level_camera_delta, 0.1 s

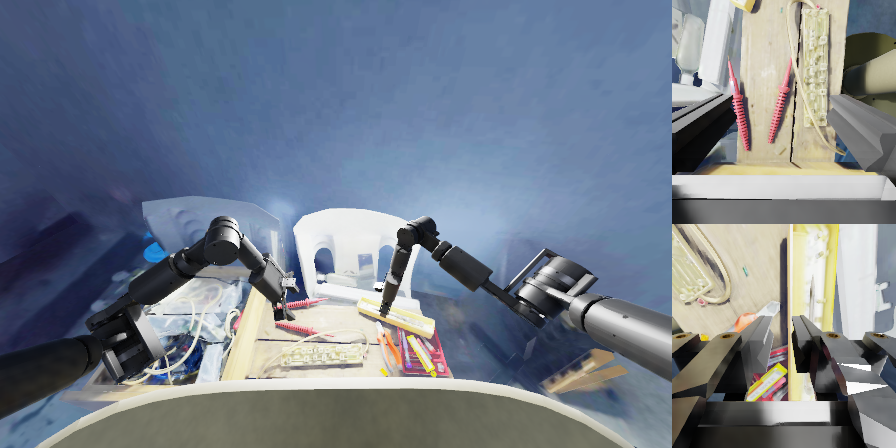R 175 725 400, -4 100 -6, 45 8 89, 18. L -132 624 361, 34 94 1, 2 1 -100, 78. Base. Camera 818, 0 63 78, 100 0 0

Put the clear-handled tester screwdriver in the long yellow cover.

R479506456503499498499 B500500500
